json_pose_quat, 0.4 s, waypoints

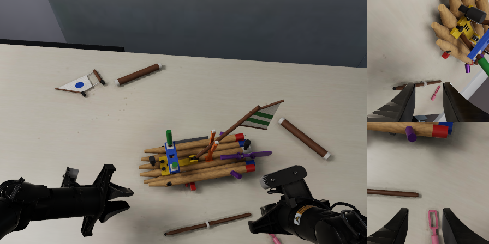R 195 -205 115, 43 19 -88, 36 -93 -3, 33. L 188 124 102, 34 -69 -64, 68 -29 67, 26. Camera -8 -31 734, 55 6 -83, 10 -99 0
{"right": {"position": [0.195, -0.205, 0.115], "rotation": [0.058, -0.955, -0.173, -0.234], "gripper": 0.033}, "left": {"position": [0.188, 0.124, 0.102], "rotation": [0.423, 0.804, 0.418, -0.011], "gripper": 0.026}}

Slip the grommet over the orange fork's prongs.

{"right": {"position": [0.153, -0.237, 0.070], "rotation": [-0.009, -0.968, -0.250, 0.036], "gripper": 0.034}, "left": {"position": [0.189, 0.123, 0.102], "rotation": [0.424, 0.803, 0.418, -0.010], "gripper": 0.027}}
